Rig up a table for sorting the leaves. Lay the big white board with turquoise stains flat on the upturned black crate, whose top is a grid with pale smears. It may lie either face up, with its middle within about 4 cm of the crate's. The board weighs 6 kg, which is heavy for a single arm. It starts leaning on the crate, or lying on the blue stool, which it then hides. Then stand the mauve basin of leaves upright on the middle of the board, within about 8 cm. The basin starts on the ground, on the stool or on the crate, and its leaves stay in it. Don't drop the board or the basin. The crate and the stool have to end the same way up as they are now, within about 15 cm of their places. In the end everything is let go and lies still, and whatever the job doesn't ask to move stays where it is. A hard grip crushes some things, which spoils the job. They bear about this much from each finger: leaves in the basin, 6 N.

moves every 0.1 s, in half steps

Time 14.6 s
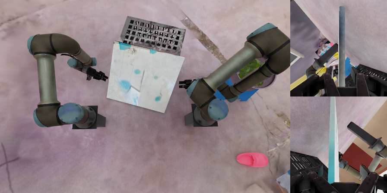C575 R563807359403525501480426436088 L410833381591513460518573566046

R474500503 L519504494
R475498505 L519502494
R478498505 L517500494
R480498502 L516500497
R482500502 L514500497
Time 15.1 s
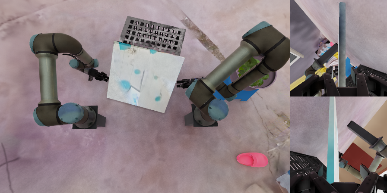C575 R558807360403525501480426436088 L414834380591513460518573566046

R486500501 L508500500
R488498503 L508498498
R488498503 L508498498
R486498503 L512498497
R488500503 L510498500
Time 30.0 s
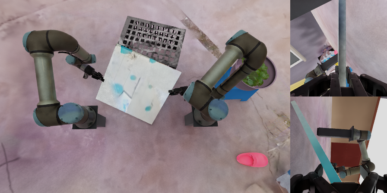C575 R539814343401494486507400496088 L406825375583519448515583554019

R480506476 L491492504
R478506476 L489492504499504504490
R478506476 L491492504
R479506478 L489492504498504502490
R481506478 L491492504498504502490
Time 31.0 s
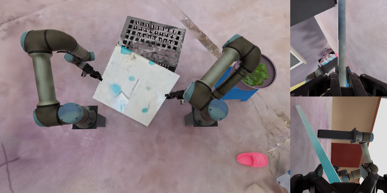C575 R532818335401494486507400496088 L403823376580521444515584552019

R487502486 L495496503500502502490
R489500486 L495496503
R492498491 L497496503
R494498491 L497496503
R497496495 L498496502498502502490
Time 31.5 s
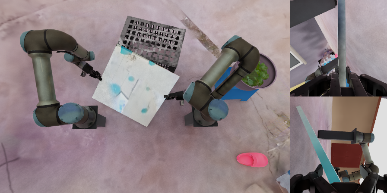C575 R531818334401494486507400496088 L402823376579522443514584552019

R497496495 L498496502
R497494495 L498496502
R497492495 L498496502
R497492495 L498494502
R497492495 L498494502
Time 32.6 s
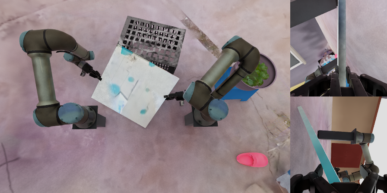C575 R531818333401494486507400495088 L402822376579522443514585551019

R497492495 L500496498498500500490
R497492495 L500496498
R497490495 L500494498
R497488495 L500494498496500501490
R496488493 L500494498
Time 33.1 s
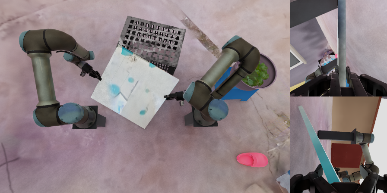C575 R531817333401494486507400495088 L401821376579521443513586550019

R500500500500500500500 L500500500500500500490
R500500500 L500500500500500500490
R500508502 L501508504
L503508503
L501508504
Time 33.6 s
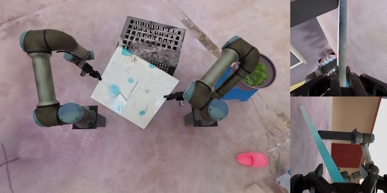C575 R531818333401494486507400495088 L401822376579521442513586550019

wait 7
R510498508504502499500
R519496514510506498500
R519496514510506498500
R519492514509506496500
R520492516509506496500
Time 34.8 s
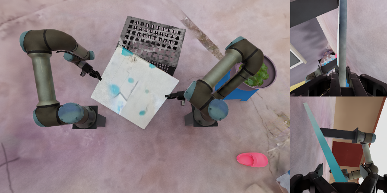C575 R534817335401497489504401489088 L401822376579521442513586550019

R527490521513508495500
R527492521514508497500
R522492518512506497500
R520492518512506497493
R520490518513506495493
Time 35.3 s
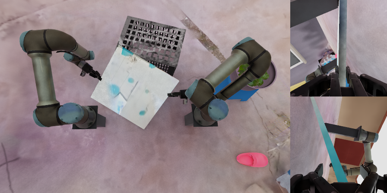C575 R539816340400500495501402479085 L401822376579521442513586550019

R525488523515508495493
R525488523513508495500
R523488522514508497500
R523488520514508497486
R521488520514508497486
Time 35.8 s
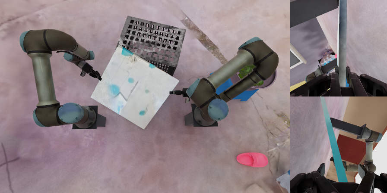C575 R544814345400503501496405469074 L401822376579521442513586550019

R521488522513508495486
R519488521511508496500
R516488519511508496500
R514490516510506498500
R511490514510504498487
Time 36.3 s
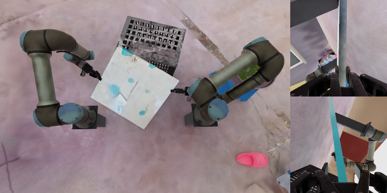C575 R548811349400506507492408461067 L401822376579521442513586550019

R511490514508504498487
R511492514507504496487
R511492512505504497500
R508492510506504499500
R508492509506504499500
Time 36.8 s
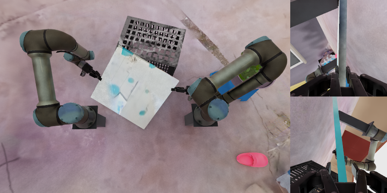C575 R550810351401507510489411456053 L401822376579521442513586550019

R506492509506504499500
R508494509
R506494507504504499500
R506494507
R505496505504502499500
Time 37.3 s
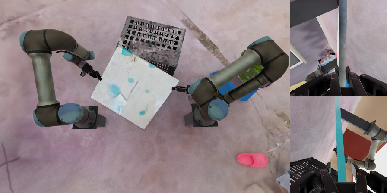C575 R551809353401508512487412454053 L401822376579521442513586550019

R503496505
R505498503504502499493
R503496505504502499493
R505496505504502499493
R503496503
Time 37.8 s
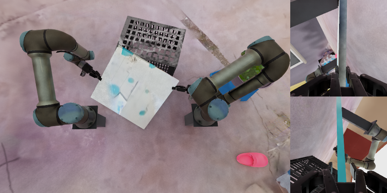C575 R552808354401508513487413452046 L401822376579521442513586550019

R503496503502502498500
R503496505
R503496505504502499500
R505496505
R505498505504502499500
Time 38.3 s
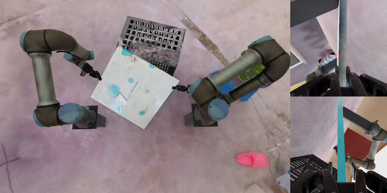C575 R552808354401508514486414450046 L401822376579521442513586550019

R503496505
R503498503
hold
hold
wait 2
R500498500500500500488
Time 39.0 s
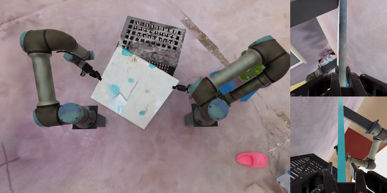C575 R552807355402508515485415450046 L401822376579521442513586550019

R500498500500500500488
R500500500500500500488
hold
hold
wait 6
R500500500500500500493
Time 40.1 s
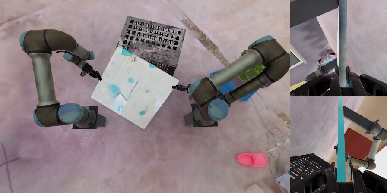C575 R552807355402508515485415450034 L401822376579521442513586550019

R500500500500500500493
R500500500500500500493
hold
hold
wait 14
R500500500500500500493
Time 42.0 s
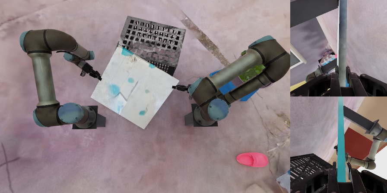C575 R552807355402508515485415450027 L401822376579521442513586550019

R500500500500500500493
R500500500500500500493
hold
hold
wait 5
R500498500500500500480
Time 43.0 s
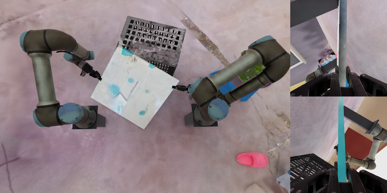C575 R552807355402508515485415450020 L401822376579521442513586550019

R500498500500500500480
R500500500500500500480
R500500500500500500481
R500500500500500500481
R500500500500500500481
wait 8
L502502500
L502504498
L502504498500500500514
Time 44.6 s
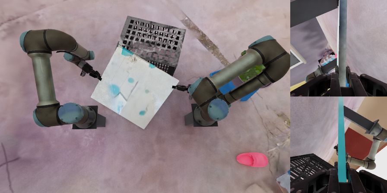C575 R552807355402508515485415450019 L401822376579521443513586550019

hold
L500502498500500500513
L499502496498500500507
L492506490496500501513
L482512483493498504514
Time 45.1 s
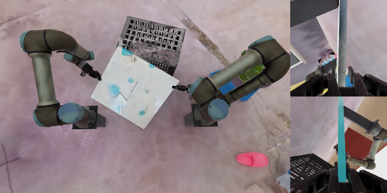C575 R552807355402508515485415450019 L401823376579521443513586549039

L477516480491496506527
L477516480491496506515
L479516480491496504513
L477516478491496504500
L477514480491496506500
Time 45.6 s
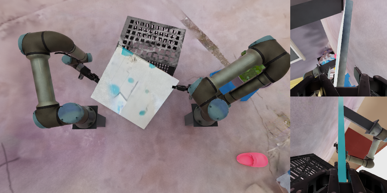C575 R552807355402508515485415450019 L396826371580520444508590543060

L479514480493496506514
L481516478493496506514
L482518475491496504514
L482516475491496504500
L482516475491496504500
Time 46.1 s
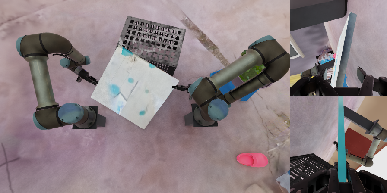C575 R552807355402508515485415450019 L392830367581520445503593537074

L481514478493496506500
L482516475491496506514
L484516475491496506514
L486516472491496504513
L486516472491496504500
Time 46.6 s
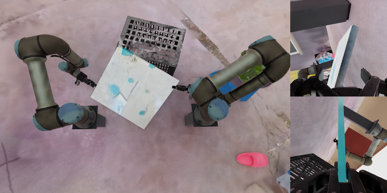C575 R552807355402508515485415450019 L388833362582520446498595532088

L486514472491496504500
L486514474491496506500
L488514472493496506500
L488514472493496506500
L489514470491496504500
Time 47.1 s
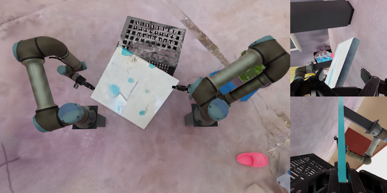C575 R552807355402508515485415450019 L385836355583519448493597525088

L489514470491496504500
L489514470491496504500
L490512472493496506500
L494508483495498503500
L497506484497498503500
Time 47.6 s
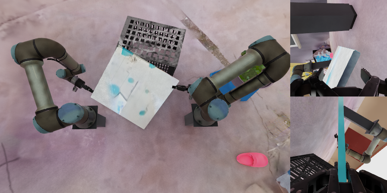C575 R552807355402508515485415450019 L383838350584519449489598519088

L497506484496498501500
L493508479495498503500
L493508479495498503500
L496508480
L497506484497498503500
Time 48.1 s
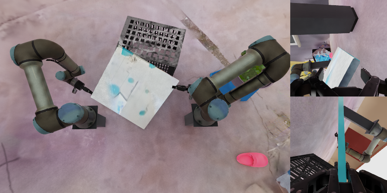C575 R552807355402508515485415450019 L382840346585519450487598516088

L497506486
L497504486496498501500
L497504486496498501500
L497504488
L497504488
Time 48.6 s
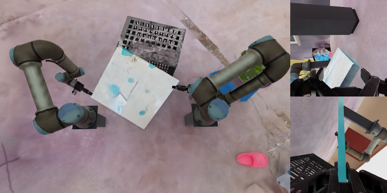C575 R552807355402508515485415450019 L382841344585519451486598513088

L500504490498500500500
L498502492
L499502494
L499502494498498502500
L500502492
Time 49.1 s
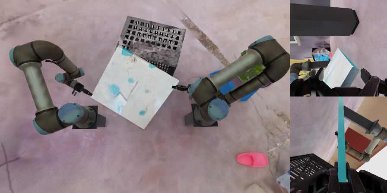C575 R552807355402508515485415450019 L381841342585519451485598512088

L500502492
L499500494
L497500495498500500500
L499500494
L499502494
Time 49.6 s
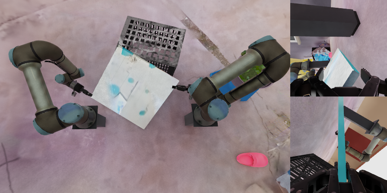C575 R552807355402508515485415450019 L381842341585519451484598510088

L499502494
L498502492498500500500
L498502492
L498502492
L499502494
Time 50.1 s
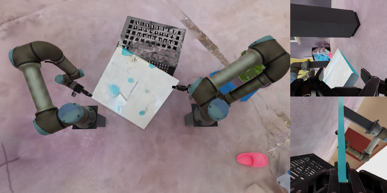C575 R552807355402508515485415450019 L381842340585519451484598510088

hold
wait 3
L502498500
L502494500
L500490500
L498490502
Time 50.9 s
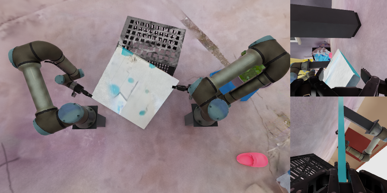C575 R552807355402508515485415450019 L381841339585518451484598509088

L498492502
L500494502
L498494502
L498494502
R500498500 L498494502
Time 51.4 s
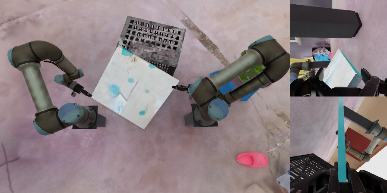C575 R552807355402508515485415450019 L381840339585518451484598509088

L500494502
L500494502
L500494502
R500498500 L499496504
R500496500 L499496504
R500496500 L499494504
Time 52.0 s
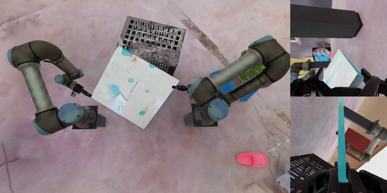C575 R553807355402509515485415450019 L381840339585518451484598509088

R500496500 L498494502
R498494500 L500494502
R498494500 L500496500
R498494498 L500496500
R498494498 L498496500
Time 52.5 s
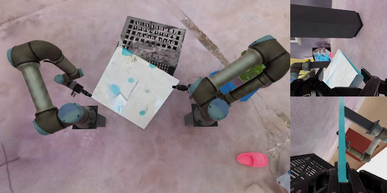C575 R553807355402509515484415450019 L381839339585519451484598510088

R497494497 L498494500
R498492498 L498494500
R498492498 L500494500
R498492498 L500494500
R495494497 L500494498
R495494497497500503490 L500494498
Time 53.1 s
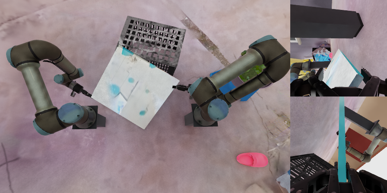C575 R553807355402509515484415450019 L381839339585519451484598510088

R495494497 L500494498
R495492497 L500494500
R500500500500500500490 L500500500
R500500500500500500490 L500500500
R498504500 L501506506
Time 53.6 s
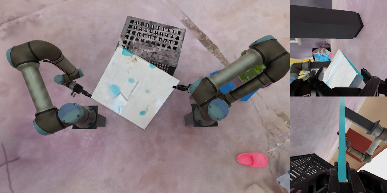C575 R553808356402510515483415450019 L381839338585519451484598510088

R499520504 L503516505
R500514502 L504524509
R502508500 L503516505
R504500499 L501508504
R511492502
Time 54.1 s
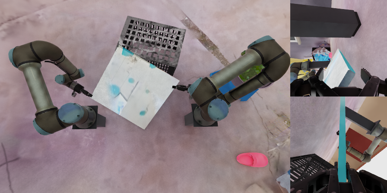C575 R553809356402509515484415450019 L381841340585519451484598510088

R509492504
R499492504
R500492502
R499494504
R495494503
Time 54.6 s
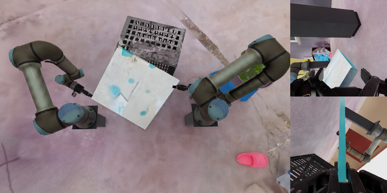C575 R553808356402510515484415449019 L382842340585519451484598510088

R496498501
hold
hold
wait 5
L489498506495500503500
L478496513489498506500
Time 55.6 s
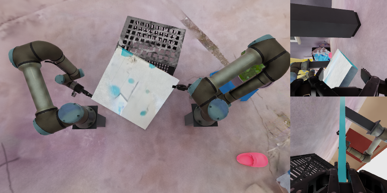C575 R553808356402510515483415449019 L381842340585519451483598508088

L474496514487498507500
L475494516479496509500
L477494515474496512500
L478496513474496512500
L483500508472496514490
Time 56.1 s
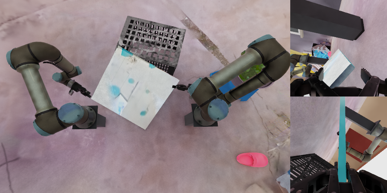C575 R553808356402510515483415449019 L375841343585517450475596490088

L485502507466494515490
L491506504459494519481
L494508501459494519490
L498512498459494519481
L498512500459494519490
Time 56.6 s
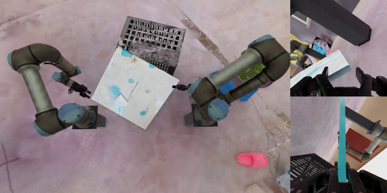C575 R553808356402510515483415449019 L373843344585514450463584461063

L498514500461494519481
L498514500465494518490
L500510498474496512491
L500508498476496511490
L500508500477496509490
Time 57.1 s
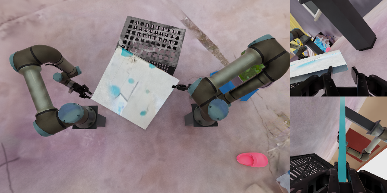C575 R553808356402510515483415449019 L373845344586512450456568441044

L498510500476496511491
L498508500483498508500
L500506500483498508490
L500506500483498508490
L500506500481496508490
